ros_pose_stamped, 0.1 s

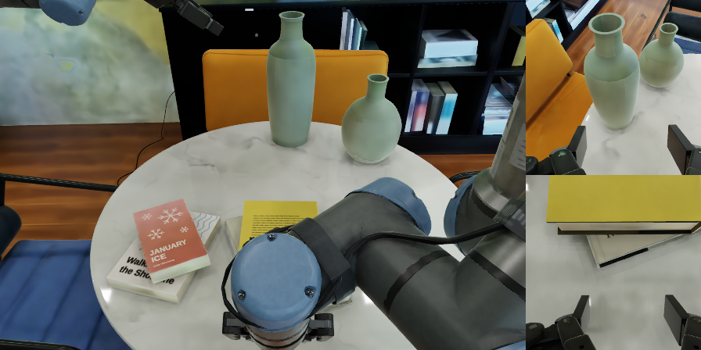R 62 -87 55, 42 -4 -91, -9 -100 1, 66. L 606 4 337, 28 -70 -65, -94 -33 -4, 71. Camera -297 -59 616, 80 -3 -60, -5 -100 -3
right_pose: {position: {x: 0.0618, y: -0.0869, z: 0.0550}, orientation: {x: 0.976, y: -0.045, z: 0.214, w: 0.013}}
right_gripper: {position: 0.0664}
left_pose: {position: {x: 0.6056, y: 0.0039, z: 0.3369}, orientation: {x: 0.736, y: -0.534, z: 0.350, w: 0.225}}
left_gripper: {position: 0.0709}

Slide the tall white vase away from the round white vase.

right_pose: {position: {x: 0.1062, y: -0.0916, z: 0.0526}, orientation: {x: 0.976, y: -0.044, z: 0.214, w: 0.013}}
left_pose: {position: {x: 0.6412, y: -0.0538, z: 0.3227}, orientation: {x: 0.737, y: -0.498, z: 0.377, w: 0.257}}
left_gripper: {position: 0.0764}
